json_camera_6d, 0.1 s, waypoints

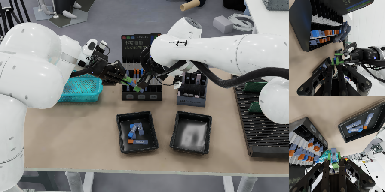R -22 -39 1280, -52 58 62, -25 59 -76, 24. L -66 -59 1279, 85 38 37, 53 -57 -63, 6. Camera 968, 0 -74 -68
{"right": {"position": [-0.022, -0.039, 1.280], "rotation": [0.814, 0.557, 0.165, -0.252, 0.594, -0.764], "gripper": 0.024}, "left": {"position": [-0.066, -0.059, 1.279], "rotation": [0.024, -0.729, 0.684, 0.528, -0.572, -0.628], "gripper": 0.006}}

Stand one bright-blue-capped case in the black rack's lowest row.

{"right": {"position": [-0.012, -0.050, 1.268], "rotation": [0.821, 0.545, 0.170, -0.244, 0.603, -0.760], "gripper": 0.030}, "left": {"position": [-0.076, -0.060, 1.282], "rotation": [0.010, -0.750, 0.661, 0.631, -0.508, -0.586], "gripper": 0.000}}
